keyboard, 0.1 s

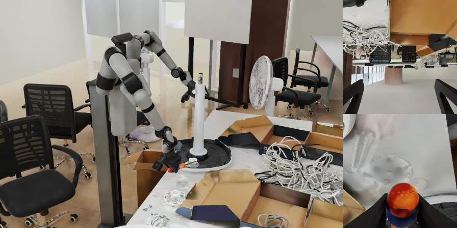R 12 878 1577, 20 96 20, -69 -1 73, 33. L 216 656 2127, 75 57 -33, 41 0 91, 89. Camera 965, 0 34 94, 100 0 0

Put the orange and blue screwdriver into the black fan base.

R> x33
